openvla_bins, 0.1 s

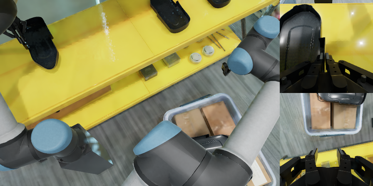R 394 -95 927, 0 38 92, -95 28 -11, 42. L -585 -263 1071, 30 81 50, -88 44 -18, 4. Camera 1004, 0 -38 -92

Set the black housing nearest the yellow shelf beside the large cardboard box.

128 128 128 128 128 128 127 128 128 128 128 128 128 0
